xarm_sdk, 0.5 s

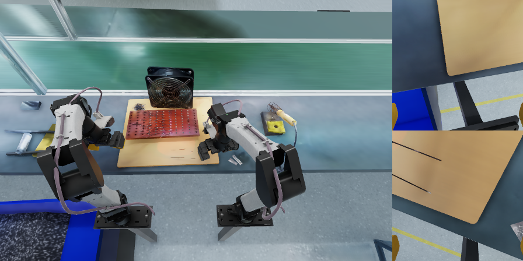R 230 -126 77, 3 12 -99, 39 -92 -10, 94. L 234 293 126, -2 -21 -98, -6 -98 21, 94. Camera -160 -25 872, 53 -3 -85, -2 -100 2
right.set_servo_cartesian([230.1, -125.7, 77.3, -174.2, -4.1, 22.4])
right.set_gripper_position(850)
left.set_servo_cartesian([234.3, 293.3, 125.6, 168.0, 0.3, -3.4])
left.set_gripper_position(850)

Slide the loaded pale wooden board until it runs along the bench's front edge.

right.set_servo_cartesian([228.6, -121.8, 34.9, -168.4, 0.9, 3.2])
left.set_servo_cartesian([234.5, 293.0, 125.7, 168.0, 0.3, -3.4])
